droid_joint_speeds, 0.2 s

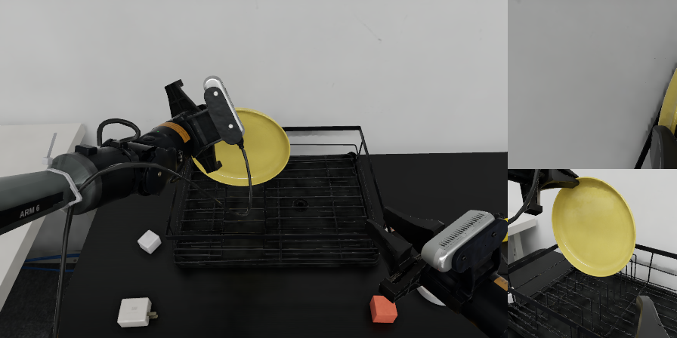R joints 35 83 -10 3 -62 -1, 281 -116 272, 83 54 -14, 54 -84 -1, 28. L joints -20 102 -62 -2 -15 59, 493 114 295, 87 -32 -38, -48 -36 -80, 3. Camera 13 40 679, 68 2 -73, -2 -100 -4

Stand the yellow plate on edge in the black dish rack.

[0.01, 0.02, -0.01, 0.01, -0.01, 0.00, 0.72, -0.02, 0.00, 0.00, -0.16, -0.02, 0.15, 1.00]
